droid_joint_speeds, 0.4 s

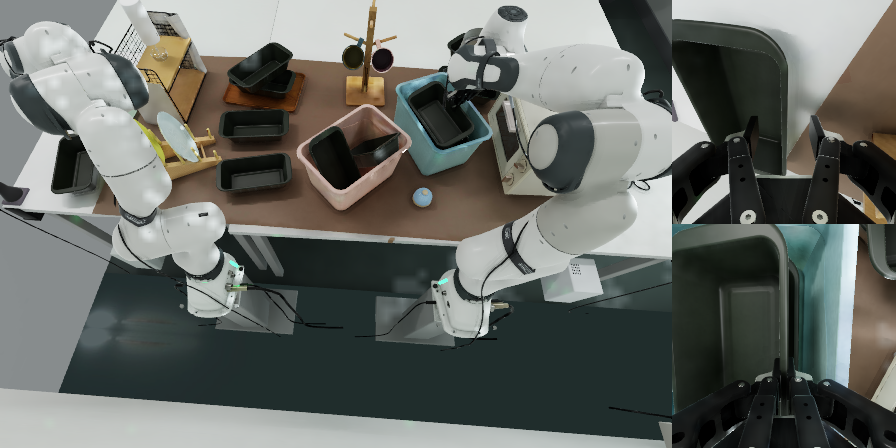R joints 7 -4 -3 -127 1 133 -21, 556 -356 160, 15 5 -99, 44 -90 2, 8. L joints 17 24 24 -101 14 113 17, 380 885 89, -41 16 -90, 28 -91 -29, 49. Camera -272 -10 951, 41 3 -91, 8 -100 1

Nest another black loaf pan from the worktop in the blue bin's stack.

[0.00, 0.01, 0.00, -0.03, 0.00, 0.05, 0.00, 0.57, 0.00, 0.00, 0.00, 0.00, 0.00, 0.00, 0.00, 0.44]
